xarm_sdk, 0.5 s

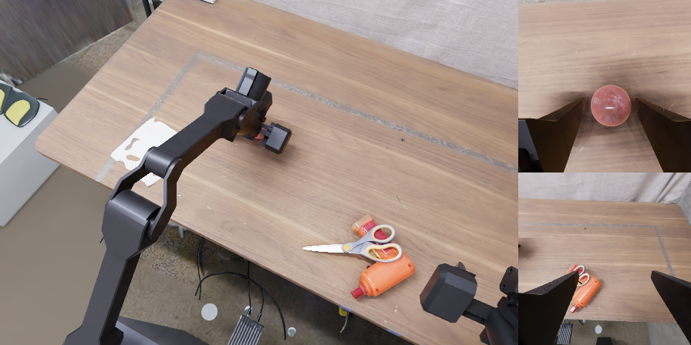R 356 -245 283, 75 0 -66, 2 -100 2, 86. L 590 219 22, 48 -3 -88, -7 -100 0, 59. Camera 152 2 771, 40 20 -90, 44 -90 0
right.set_servo_cartesian([356.2, -245.2, 283.3, 178.3, -48.8, 2.2])
right.set_gripper_position(850)
left.set_servo_cartesian([589.9, 219.1, 21.8, -179.8, -28.9, -3.9])
left.set_gripper_position(585)

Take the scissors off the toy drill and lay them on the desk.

right.set_servo_cartesian([356.2, -245.2, 283.4, 178.3, -48.9, 2.2])
left.set_servo_cartesian([574.3, 220.3, 61.4, -179.8, -28.8, -3.9])
left.set_gripper_position(846)
